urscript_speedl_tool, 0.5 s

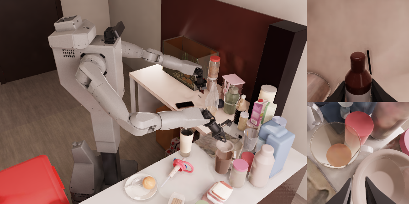R 439 1140 1247, 63 75 -20, -11 -16 -98, 19. L 427 1266 2042, 22 97 10, -95 24 -20, 33. Camera 1341, 0 56 83, 100 0 0

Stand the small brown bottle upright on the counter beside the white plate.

speedl(in_tool([-0.010, 0.000, 0.020, 0.00, 0.00, 0.00]), a=5) # right
rq_move(213) # right
speedl(in_tool([0.009, 0.018, -0.016, -0.01, 0.03, 0.01]), a=5) # left
rq_move(178) # left
